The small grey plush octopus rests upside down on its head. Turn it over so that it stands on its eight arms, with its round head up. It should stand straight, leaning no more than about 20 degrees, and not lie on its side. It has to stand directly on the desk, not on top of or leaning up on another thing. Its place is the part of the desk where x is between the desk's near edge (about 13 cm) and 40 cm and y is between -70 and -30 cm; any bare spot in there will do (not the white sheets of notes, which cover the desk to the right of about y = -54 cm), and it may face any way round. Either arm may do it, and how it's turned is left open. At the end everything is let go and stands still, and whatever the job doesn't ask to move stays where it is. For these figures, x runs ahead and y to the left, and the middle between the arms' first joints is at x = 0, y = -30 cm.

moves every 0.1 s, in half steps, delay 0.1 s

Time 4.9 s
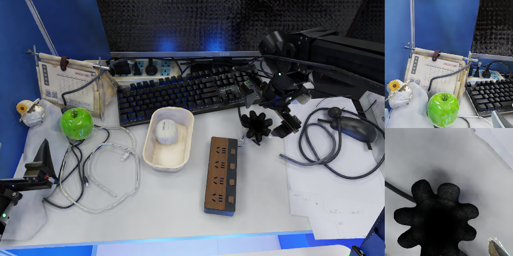C553 R542634355488598516553520418088 L422602318501499600600490499087

R498526506
R498520506
R496520504
R496524504
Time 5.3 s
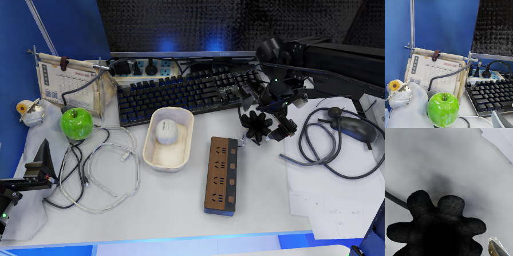C553 R542638356488598517553521418088 L422602318501499600600490499087

R498522502
R496522504
R496522502
R498518502
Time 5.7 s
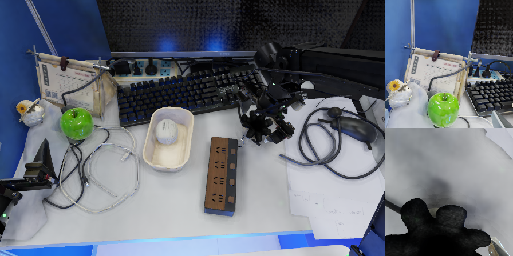C553 R542642357488598516553520418088 L422602318501499600600490499087

R498512500500498500460
R498508502500498500460
R500508500500498500460
R500508500500498500460
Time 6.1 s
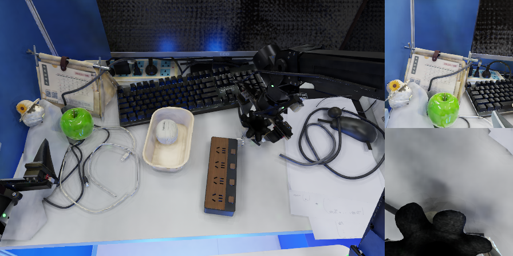C553 R541643357488598517554521418077 L422602318501499600600490499087

R500508500500498500460
R498508498500498500460
R500506498
R500506498
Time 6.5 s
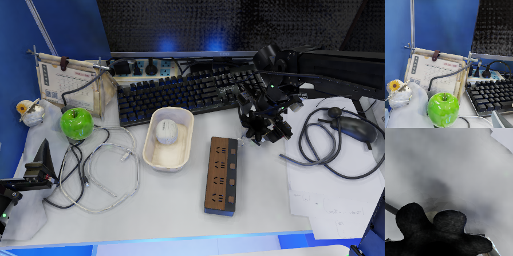C553 R541643357487598517554521418076 L422602318501499600600490499087

R500504498
R500504498
R500504498
R500504498
R500504498
R500504498
R498474498508494499490 L518498507489506491500
R496444498518488499490 L535496512475510482500
R498450498516490499490 L527494510481508487500
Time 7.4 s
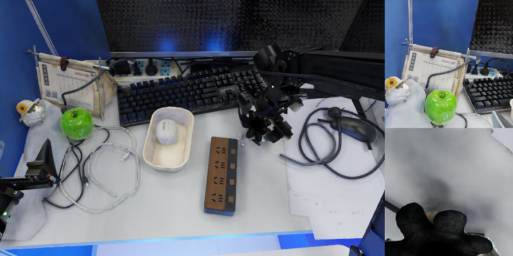C553 R541641357487597519556523420075 L424602319503504600599487497087

R496444500522488497490 L527494510479506485500
R492442496526484496490 L535496514473508480500
R482430493534478496490 L545492517469512476500
R480430495540476499490 L545494517467512476500
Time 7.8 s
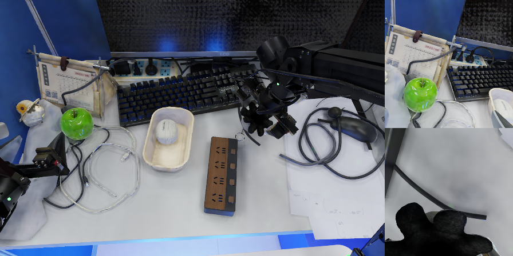C553 R539631355486594531563533430075 L431601321511519598597476494087

R478442493540476497490 L547494515465512476500
R478446495540476497490 L549494515468512474500
R478454497542478497490 L551494515468514474500
R480458499542478499490 L551494513466514474500
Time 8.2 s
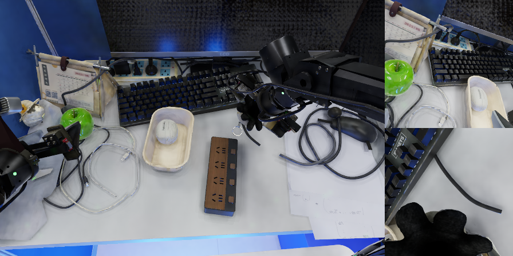C553 R535622353480585549573546450075 L439600325522537590592461494087

R480462499544476499490 L553492513466514474500
R480464501544476499490 L553494513466514474500
R478464501544476499490 L553494511465514476500
R478464501544476499490 L553492511467516476500
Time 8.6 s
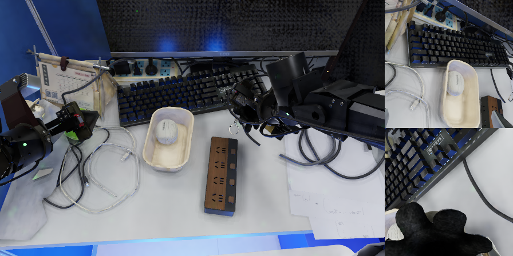C553 R532618351472572564580554474075 L449599328535551578584446498087

R478462499544476499490 L551492511468516474500
R478460499544476499490 L552492509466516474500
R476460498546476499490 L552490509466514474500
R476460496546476501490 L554490509466514474500
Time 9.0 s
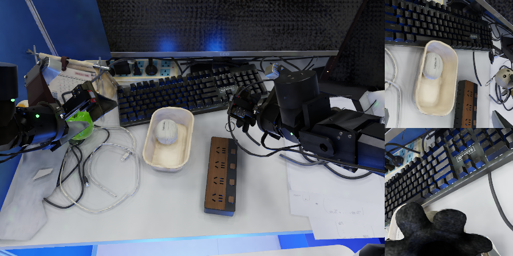C553 R528614349463556574583556499075 L458598332550560563575434503087

R474460494544476501490 L554490509466514474500
R474456494544474501490 L554490509466516474500
R474456494546474501490 L552490509465516476500
R474456492546474501490 L552488507464516474500
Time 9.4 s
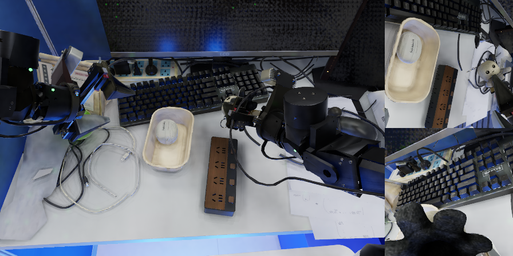C553 R524611347451538579582552525075 L467597335564563545565425513087

R476456493546476501490 L552488507464516474500
R476456493546474501490 L554488505464516474500
R479458491546474501490 L552488505466516474500
R479458489546474501490 L554486503466516474500
